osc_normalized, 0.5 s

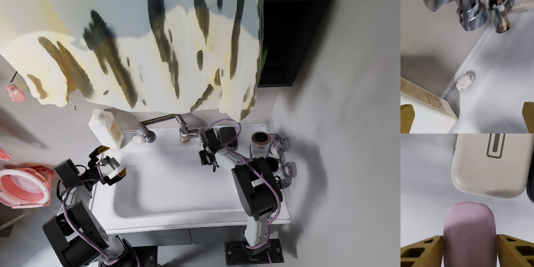R 391 -98 39, 44 8 -90, 22 -98 2, 44. L 341 284 150, 77 -55 -34, -63 -56 -53, 94. Camera -92 -38 985, 54 -2 -84, -5 -100 -1

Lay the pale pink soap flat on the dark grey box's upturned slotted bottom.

[0.455, -0.450, 0.046, -0.008, -0.003, -0.223, 0.17, 0.000, 0.000, 0.000, 0.000, 0.000, 0.000, -1.00]
